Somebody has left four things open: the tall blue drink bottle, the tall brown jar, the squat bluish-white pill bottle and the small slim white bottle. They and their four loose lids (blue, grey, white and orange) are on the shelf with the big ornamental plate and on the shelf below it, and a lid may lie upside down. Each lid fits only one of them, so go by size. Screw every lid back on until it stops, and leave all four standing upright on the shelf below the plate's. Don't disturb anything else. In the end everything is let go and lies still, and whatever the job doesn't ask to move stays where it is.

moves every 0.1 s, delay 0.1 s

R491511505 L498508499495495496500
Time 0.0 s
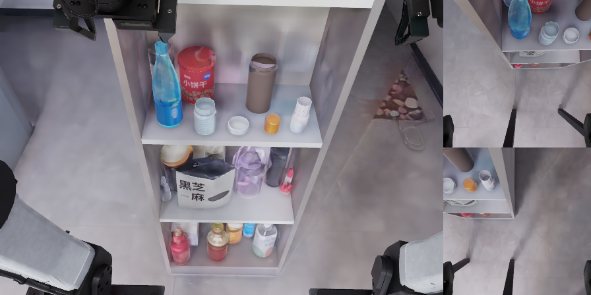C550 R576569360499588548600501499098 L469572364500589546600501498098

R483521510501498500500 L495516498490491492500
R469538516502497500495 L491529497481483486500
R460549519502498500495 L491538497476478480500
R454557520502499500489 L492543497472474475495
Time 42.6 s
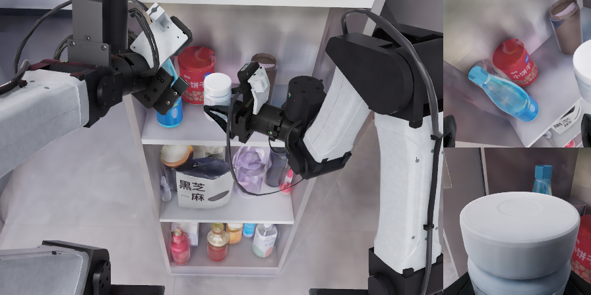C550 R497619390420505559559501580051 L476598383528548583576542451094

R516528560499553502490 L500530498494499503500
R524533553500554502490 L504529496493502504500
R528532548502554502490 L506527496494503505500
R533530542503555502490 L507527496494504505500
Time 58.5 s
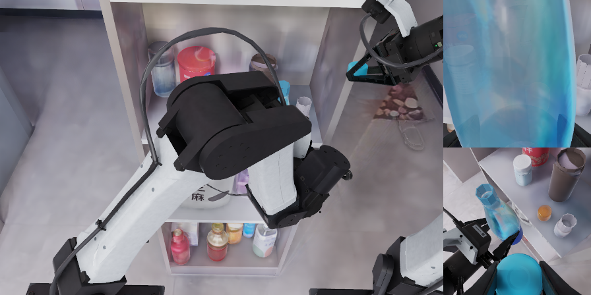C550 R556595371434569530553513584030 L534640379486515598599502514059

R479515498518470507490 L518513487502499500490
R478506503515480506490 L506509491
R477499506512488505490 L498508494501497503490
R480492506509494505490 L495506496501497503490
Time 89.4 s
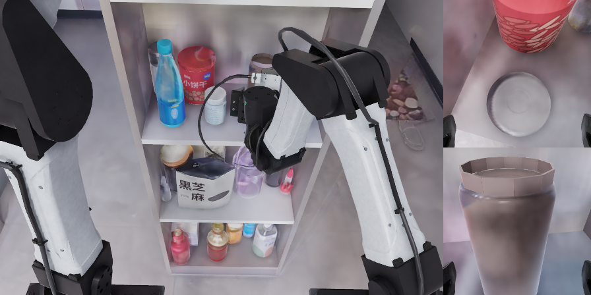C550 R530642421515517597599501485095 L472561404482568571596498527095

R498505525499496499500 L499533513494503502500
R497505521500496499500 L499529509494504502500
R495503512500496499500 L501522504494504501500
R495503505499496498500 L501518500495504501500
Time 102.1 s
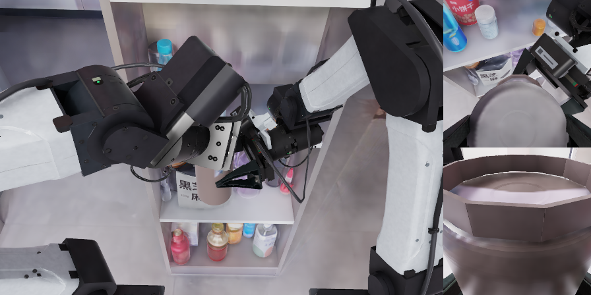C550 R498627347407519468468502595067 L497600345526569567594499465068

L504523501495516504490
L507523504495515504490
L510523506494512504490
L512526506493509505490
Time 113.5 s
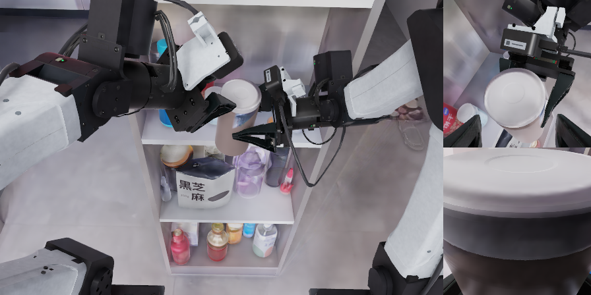C550 R510612370401513506505488599067 L506590357569543558551528419055

R534495563482544500490 L490517508499458478500
R532504569484549501490 L486513511500463480500
R532510574487553501490 L483511511501467482500
R530524573488555502490 L483508510501473484500
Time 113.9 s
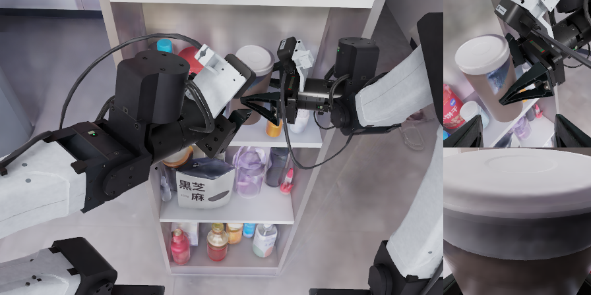C550 R516608387410513542541494591067 L508593357556528578575523438055

R528537572489556502490 L485508508500477487500
R525543566491556502490 L486508506498483490500
R527542564493556501490 L487507504498487492500
R532538562497557500490 L489505503498491492500
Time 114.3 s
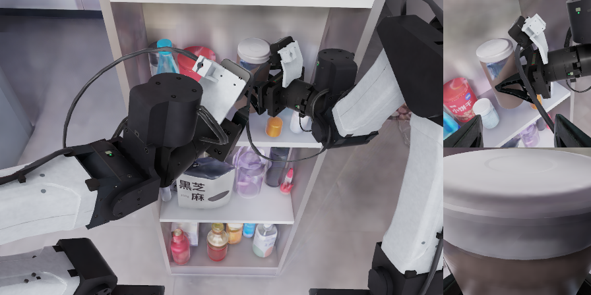C550 R517621403435518574576503565067 L506594359546523586584521449055

R536532561501558499490 L492504501498493492500
R538532554502557499490 L494505500497495493500
R540532546502555498490 L494505500497495493500
R539530536503549498490 L495504499497496494500
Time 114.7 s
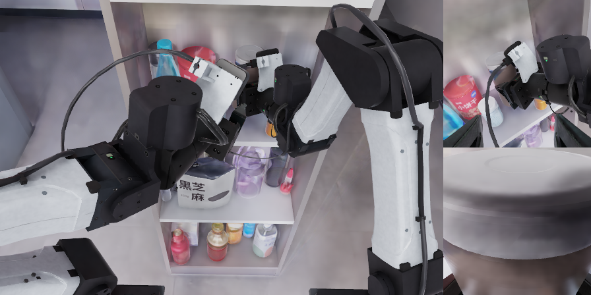C550 R520634419473521594596502527067 L505595359543522587586519452055

R537527528503543498490 L497501499498497494500
R532524517503532499490 L499498500499499496500
R527520508503524499490 L499498500
R521511503503517498490
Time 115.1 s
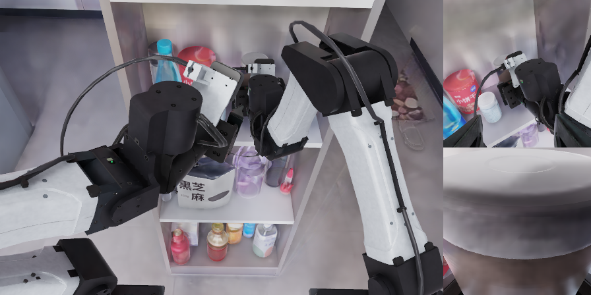C550 R525643426499520598600502501067 L504595359542522588588514454055

R516504503502513498490
R514504501501511498490
R513504501501510498490
R512504501501510498490
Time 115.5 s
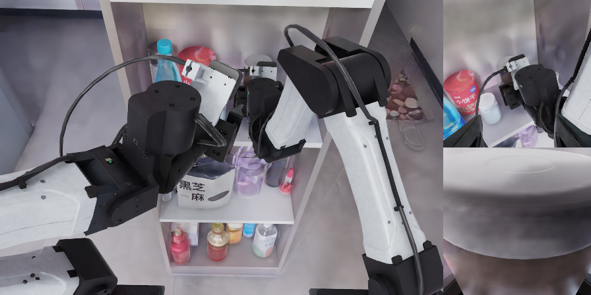C550 R526643426502519598600502497067 L504595359542521588588514454055

R512504501501510498490
R511504500501508498527
R510504499500507498527
R508504499499505498517
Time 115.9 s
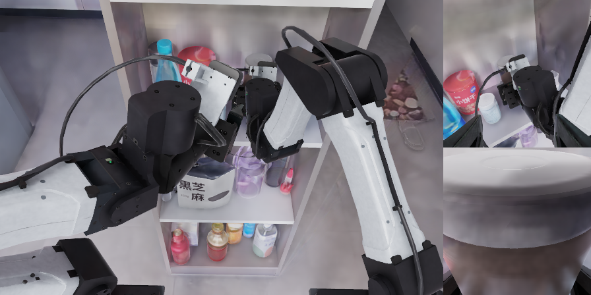C550 R528644427508518598600501492092 L504595359542521588588514454055

R505503499499503499500
R502502499
R500502499
R499502499
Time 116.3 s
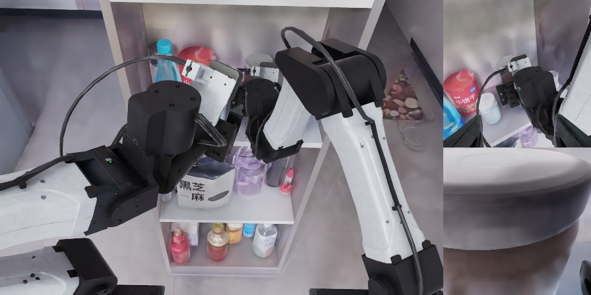C550 R529644427511518598599501488092 L504595359542521588588514454055

R499502499
hold
hold
R496499491 L498511493498500501500
R493496482 L496522487496500502500
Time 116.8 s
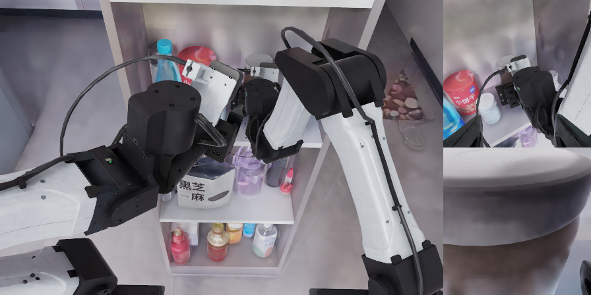C550 R529644427511518598599500489092 L504596358543522588588514454055

R489491467497500501500 L496533479494501503500
R487478460496501503500 L498536474493501502500
R486463462492503508500 L501533475494499500505
R488455466490504511500 L504528478495497498505
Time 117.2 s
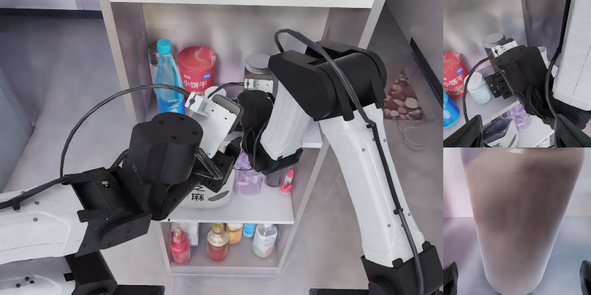C550 R524647413510532594600495491092 L505609349547531583583515447056

R492450470490508515489 L507521485498495497506
R496452471489510517489 L509517490500494496500
R502462471487515517486 L511516497501493496505
R505467475488519517491 L513516500502492497500
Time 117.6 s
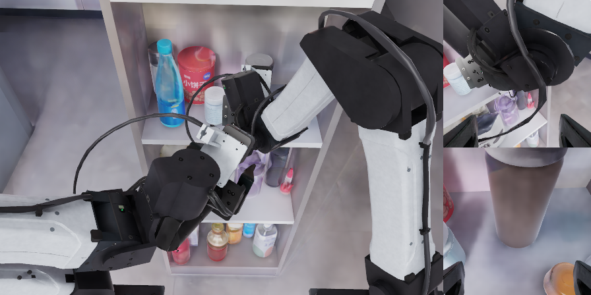C550 R524639400515556582599497485078 L511615344549530582583512446063

R506472486489523518490 L517515509504491496505
R506476494489526517494 L520516515505490496500
R505483503489527516500 L520519525505488498500
R504491509488527516500 L523515532506487498500
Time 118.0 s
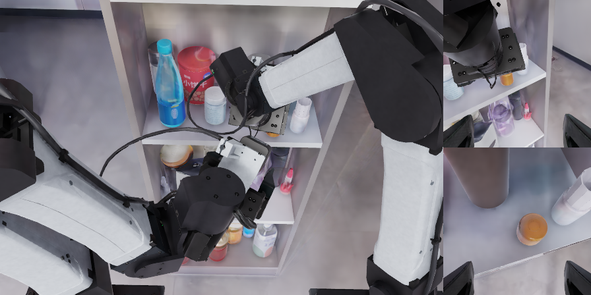C550 R527636392528575561593496463069 L518621347546523586587509451068

R506508514488524515500 L524508537506487497500
R511522515488522513500 L520507540506487497500
R511523514493515509500 L513505534505489498500
R508520513497509507500 L510504527504491498500
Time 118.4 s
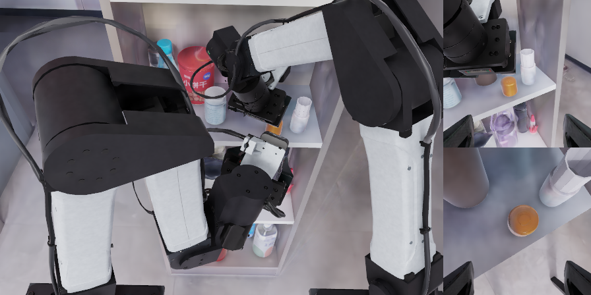C550 R529641396532585542583496444069 L525624358537517591592509461068

R505510509500505505500 L505501517503493499500
R503502508501503504500 L503498511502495499500
R503497507502502503500 L501497507501496499500
R503497507502502502500 L501496507501496498500
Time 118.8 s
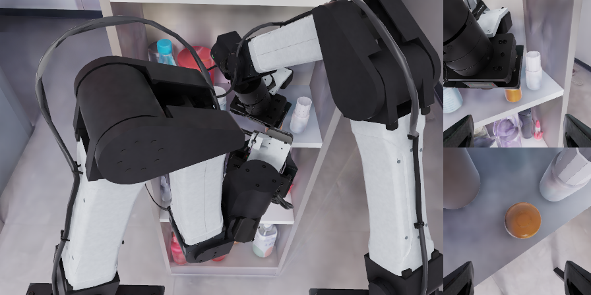C550 R530644396531587539582496442069 L526625361535516592593510463068

R504497507502502502500 L501496507501496498500
R504497507502502502500 L501496507501496498500
R503497506502502501500 L500498505501497499500
R502498503 L500500503
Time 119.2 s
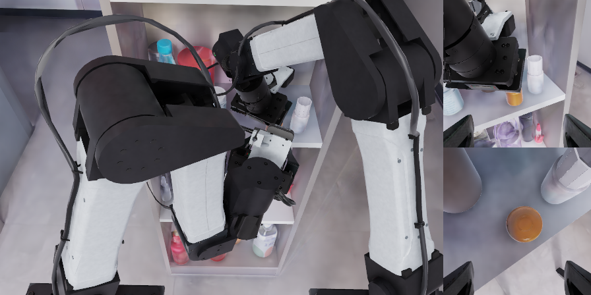C550 R531644398531587540581498441069 L526624362533514593594509466068

R500499502 L500502501
hold
hold
hold
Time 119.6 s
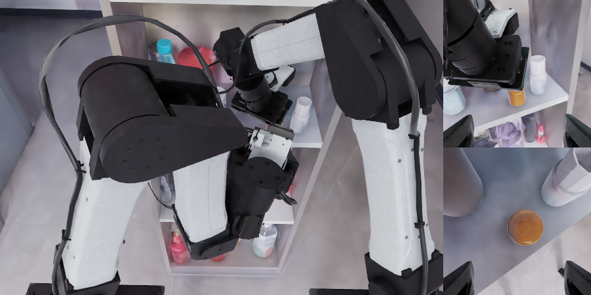C550 R530643398531586540581499441069 L526625363532514594594509467068

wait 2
R505508502 L504506503499497499500
R509517504 L508513507499495499500
R514526503 L510518508498493498500
R517533499496499498500 L509520507498493498500
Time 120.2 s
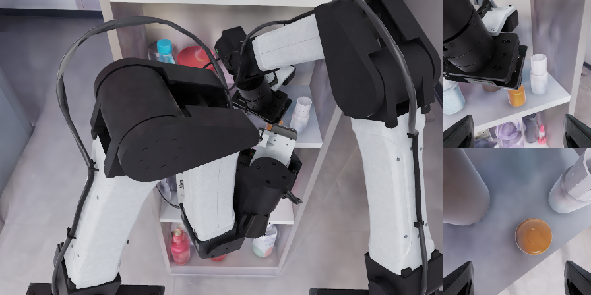C550 R531645402529585544579504439069 L528628365528515595595510471068

R517537497494498498500 L508516506498493498500
R515538497494497498500 L506514505498494498500
R512533496494497498500 L506510503498496498500
R510529494493496498500 L506510502498497498500
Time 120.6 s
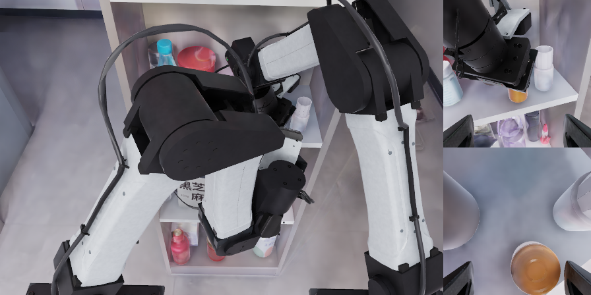C550 R536654406530585543578504438069 L530633368521516596597508477068

R506520492494496498500 L506509502499498498500
R503512492495496498500 L505510501499498499500
R501507492496497499500 L505510501
R500506493497497499500 L505508501499498499500
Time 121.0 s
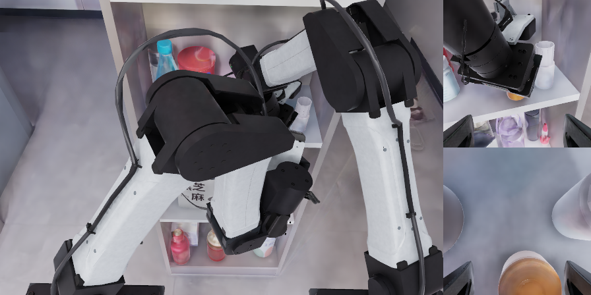C550 R537658406530586542579502439069 L532636370519517597598507480068

R500506492497497499500 L505508501
R501506492497497499500 L505509501498498499500
R501506492496498499460 L505509501
R500504494497498499460 L505509502
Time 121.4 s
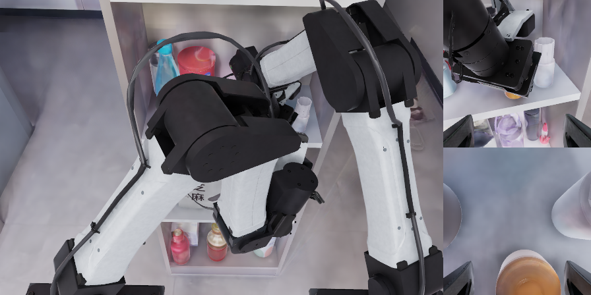C550 R537659405530586541580500440047 L533638371517518597598507481068

R500502497498499500476 L505509502499499499500
R500502497499500500485 L505510502
R500502497499500500485 L506510502499499499500
R501501498499500499485 L506510502
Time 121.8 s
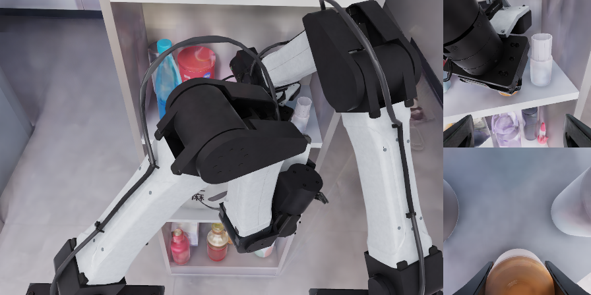C550 R537659404530587540580500441038 L535641372517518597598506482068

R499487498500498500490 L506512503
R498472498500495500490 L507513504499499499500
R493457494502482500490 L509515508
R488443493505470501490 L511517511500499498500
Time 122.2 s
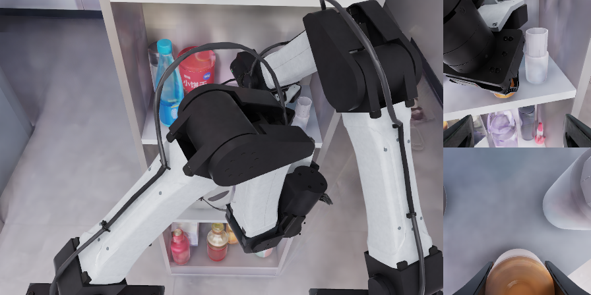C550 R538658400530588537583495445038 L539644374517518597598505482068

R482435491507459502490 L515522520503500498500
R479437488506452501490 L520527526506501497500
R478446481504448500490 L520525532506503499500
R478453477504446500490 L519522533506505502500
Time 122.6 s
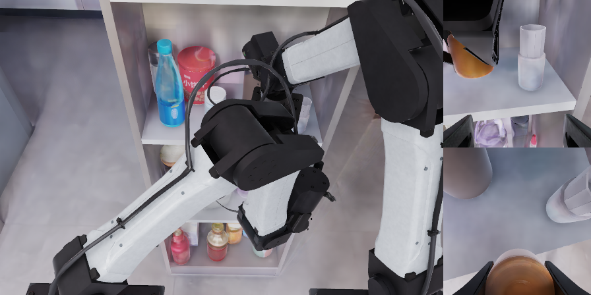C550 R534641395509587549599499484038 L543652383514511598599500486068

R480455473504445500490 L516511529504505502500
R480454471505444501490 L514506523502506503500
R483454468505443502490 L510503511500505503500
R485455466504443502490 L508503503500505503500
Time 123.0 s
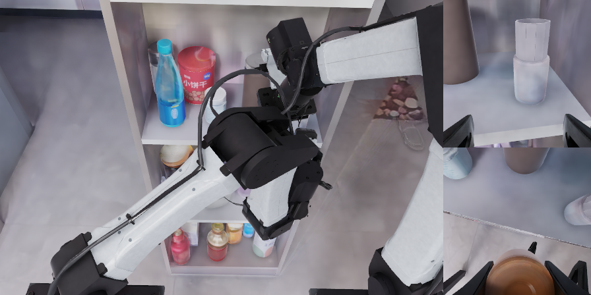C550 R531630384484587546594499535038 L546653392515507599599500485068

R488456465504444502490 L506505498499505502500
R489454467505444503490 L506505498499504502500
R490449474508447504490 L505505498499504502500
R492448478509450505490 L504505498499503502500
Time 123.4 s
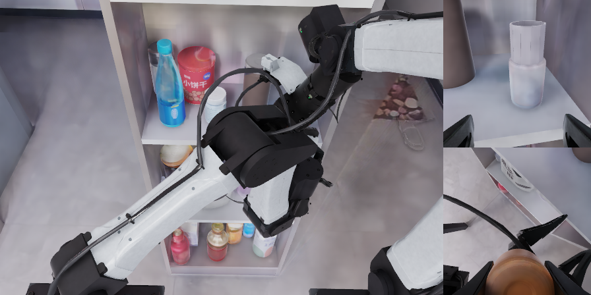C550 R532622369466591522564505576038 L547653392517507598599501483068

R493452486511457505490 L503505499499503501500
R495456492512463506490 L502504499
R496463495511471505490 L501502499
R496469497510476505490
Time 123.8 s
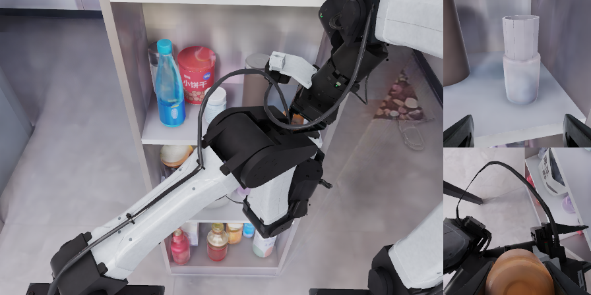C550 R533613362458591507532507595038 L548655392519508598598501481068

R495477502509484505490
R495482505508491504490
R495485506506495504490
R496486506505498504490
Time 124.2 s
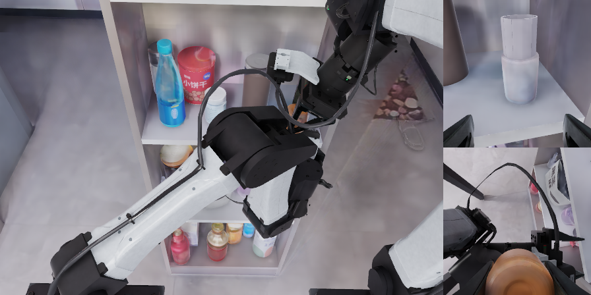C550 R533611361457590506519503598038 L548655392520508598598501480068

R496486506504499504490
R496486506504499504490
R496488505503500504490
R497493502502500502490
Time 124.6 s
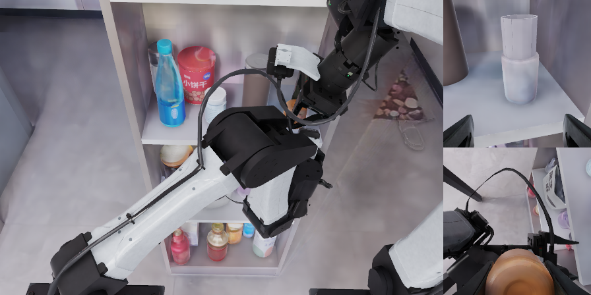C550 R532608362454589507518501598038 L548655392520508598598501480068

R499496500
R500497500
R500497500
R500498500
R500498500
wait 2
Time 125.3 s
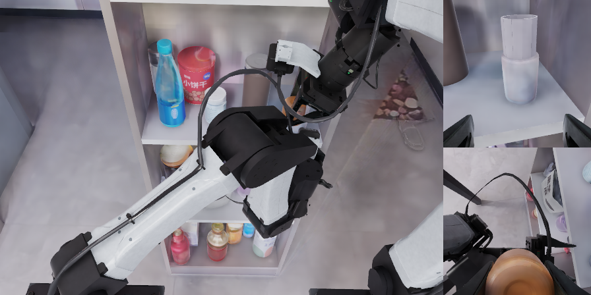C550 R532607362453588508518501598038 L548655392520508598598501480068

hold
hold
hold
hold
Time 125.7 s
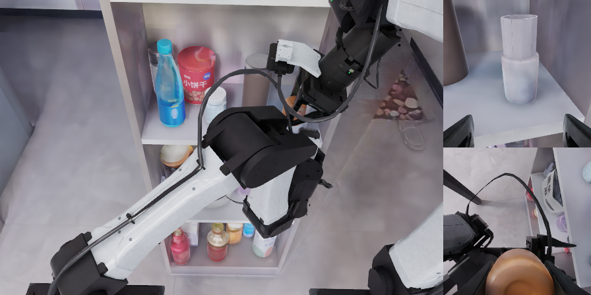C550 R532607362453588508518501598038 L548655392520508598598501480068

hold
R502500498500497500490 L502497513499501501500
R505499496500494500490 L505493527497502501500
R506499497500492500490 L509492540498505499500
R506500498501490500490 L517485547501509495500
R504501499501490501490 L523485545502510493500
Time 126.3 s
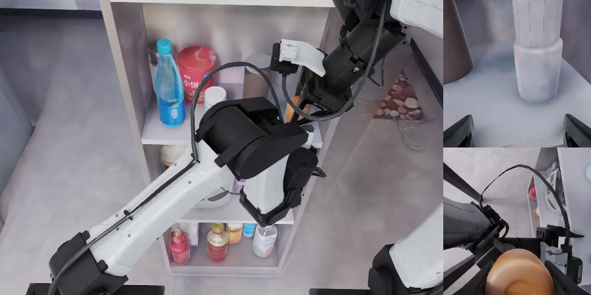C550 R534605361454588506513501599038 L545657402519514597598505480068

R504504499500491501490 L525495539502509496500
R504505499500492501490 L523502529501508498500
R503506499499492501490 L520504522501506499500
R503506499499493500490 L515503512501505499500
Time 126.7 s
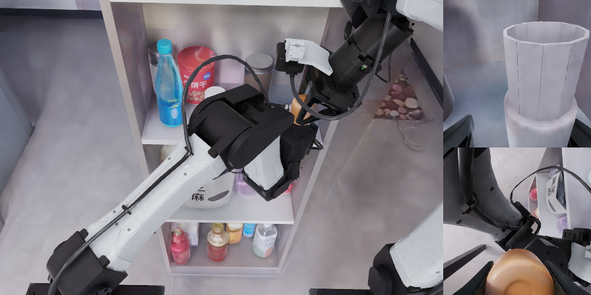C550 R535605360453588503507500600038 L550656414524512596597501476068

R502507500499493500490 L510504505500504500500
R502507500499494500490 L506505501
R503507500498494500490 L505505501
R504507499498494500490 L505505501
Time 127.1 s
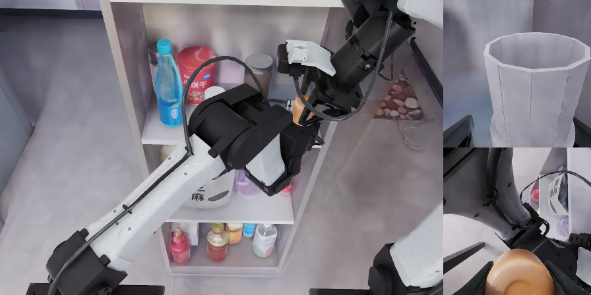C550 R536604359454589501501499600038 L551655416526511596597501474068

R504507500498494500490 L505505501
R503507500499494500490 L504505500500501501460
R503507500499494500490 L502505500500501501460
R504507499498494500490 L500504499500500501473
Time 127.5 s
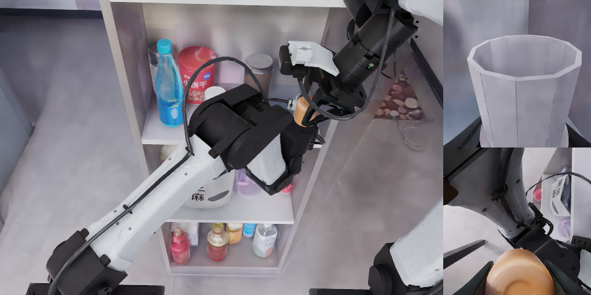C550 R536604358454589499497499600038 L553655416527511596596500472034

R504507499498494500490 L499505499500500501486
R504508500498494500490 L499505499500500501486
R504508499498493500490 L499505499500500501486
R504508499498492500490 L499505499
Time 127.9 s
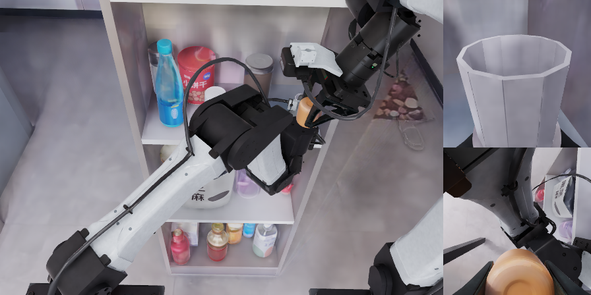C550 R537604357454589497492500600038 L553655416527510596596500472034

R504508498499492500490 L499505499
R505509497499489500490 L497494496499502502490
R505509496498487500490 L496482494499505502490
R503512494498481500490 L489475485499515502490
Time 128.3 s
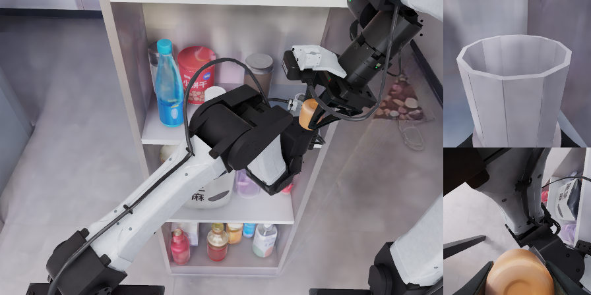C550 R538604356454589492484501599038 L552655415529511595596501471034

R502515493499475500490 L485466479500525501490
R496518490499473501490 L484460473501534499490
R491521488500473501490 L488454468502541496490
R486520488500480500490 L494449462503545494490
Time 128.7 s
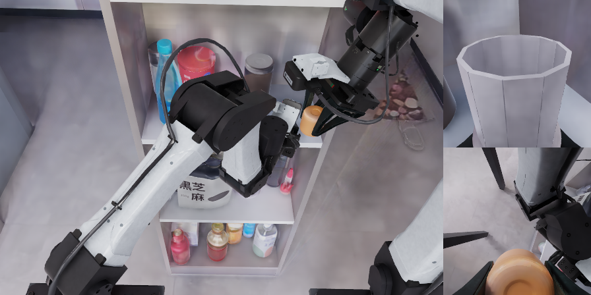C550 R538606353456588483464500593038 L542656407551520584585503448034

R483520486498486499490 L499445457504549493490
R489519487497492499490 L502441453505551491490
R496515490497496499490 L502441449506552490490
R499512493497497499490 L500445442506553491490
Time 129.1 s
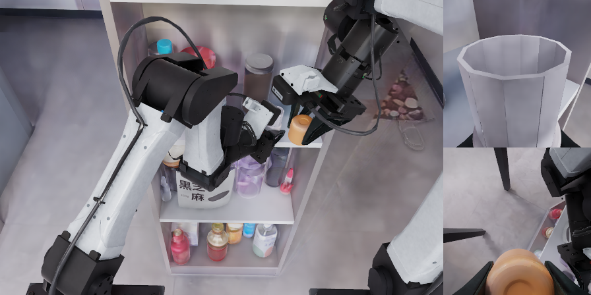C550 R534609351457588479455500589038 L538651396582521553555496417034

R500510494497497499490 L497450436506554491490
R500510494497497499490 L494454426507554491490
R499510495498497499490 L490458420508553491490
R499509495498498499490 L490462418508547491490
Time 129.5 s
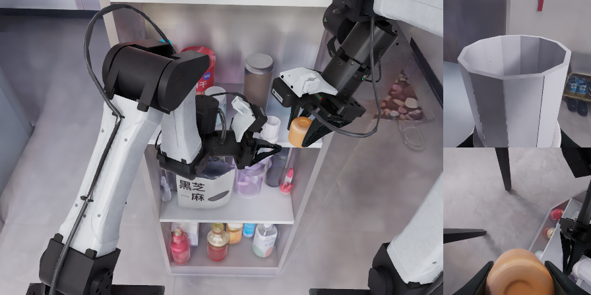C550 R534610350457588478454501589038 L535649376598519507510487401034

R500506496 L490462423511541489490
R501504498 L493464436513532488490
R501502500 L495466448515525487490
R500502500 L499469461516518487490
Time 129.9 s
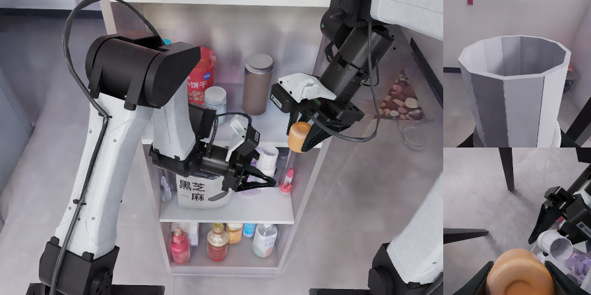C550 R534611349458588476453501588038 L532648355596516475478482404034

L501471469515514488490
L503472481512510490490
L503472490510507492490
L504472495509505492490
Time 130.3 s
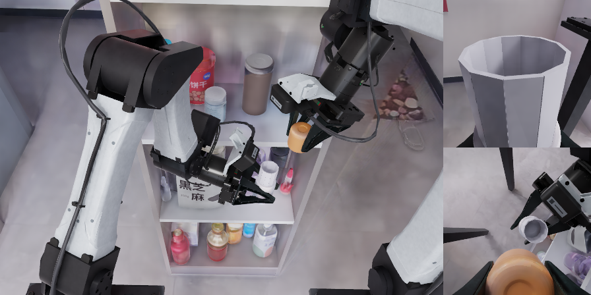C550 R534611349458588476453502588038 L531647347593514467469488406034

L505472498509504492490
L505472498507503493490
L504473497505503494490
L503477497503503495490
